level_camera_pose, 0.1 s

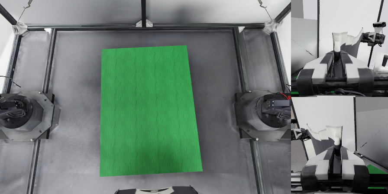R 204 234 -120, -85 -19 50, 48 12 87, 11. L -163 236 -136, 85 -20 48, 47 -9 -88, 11. Camera 799, 0 96 29, 100 0 0
R551559220415481550548512587011 L459559216585480548547491412011

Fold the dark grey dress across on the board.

R551559220415481550548512587000 L459559216585480548547491412000
